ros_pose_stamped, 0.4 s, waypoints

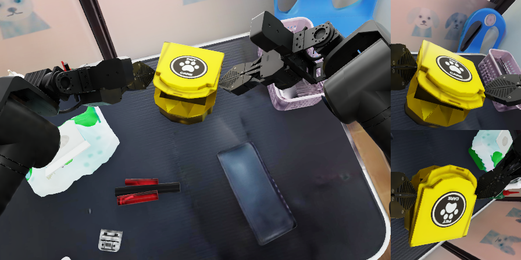R 513 -138 107, 22 61 -76, 94 -35 -1, 0. L 570 26 105, 43 -60 -68, -85 -3 -52, 0. Camera 142 -1 827, 36 -7 -93, -19 -98 0
right_pose: {position: {x: 0.5126, y: -0.1385, z: 0.1066}, orientation: {x: -0.771, y: -0.535, z: -0.282, w: 0.200}}
right_gripper: {position: 0.0000}
left_pose: {position: {x: 0.5705, y: 0.0256, z: 0.1046}, orientation: {x: 0.594, y: -0.697, z: 0.401, w: 0.032}}
left_gripper: {position: 0.0000}

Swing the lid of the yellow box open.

right_pose: {position: {x: 0.5115, y: -0.1399, z: 0.1094}, orientation: {x: -0.767, y: -0.537, z: -0.287, w: 0.201}}
left_pose: {position: {x: 0.5715, y: 0.0248, z: 0.1090}, orientation: {x: 0.588, y: -0.699, z: 0.406, w: 0.037}}
